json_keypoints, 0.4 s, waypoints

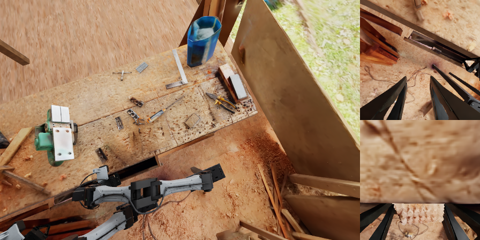R 188 322 -40, 26 7 -96, 0 -100 -7, 88. L 80 575 131, 26 11 -96, 43 -90 1, 45. Camera 141 -98 871, 25 -10 -96, -37 -93 0
{"right": {"points": [157.3, 313.8, 75.6, 188.3, 375.7, -36.2, 187.9, 268.3, -44.0]}, "left": {"points": [49.3, 561.5, 246.5, 94.0, 545.7, 131.6, 66.5, 604.1, 131.1]}}

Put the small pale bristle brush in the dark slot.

{"right": {"points": [163.6, 313.1, 74.8, 194.7, 353.1, -39.0, 193.4, 286.3, -43.2]}, "left": {"points": [50.3, 561.6, 247.2, 94.4, 546.0, 132.1, 67.0, 604.2, 131.7]}}
